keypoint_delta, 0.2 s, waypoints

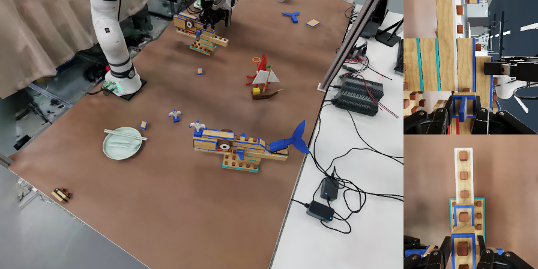R 25 730 1324, 0 100 -1, -53 0 -85, 42. L 25 773 1406, -53 0 -85, 0 -100 0, 31. Camera 901, -1 82 57, 100 1 0

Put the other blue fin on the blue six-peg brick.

R500500500503500504498500497 L500499500499533499500471500
